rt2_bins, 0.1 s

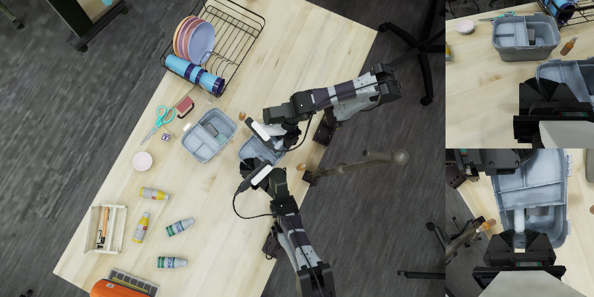R 151 -60 89, -10 33 -94, 87 -42 -24, 20. L 245 76 92, 80 -30 -52, -36 -93 -1, 4. Camera 239 257 1244, 9 -16 -98, -90 -45 -1

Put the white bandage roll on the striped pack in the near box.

0 130 132 126 135 128 126 255 128 128 128 128 128 128 255
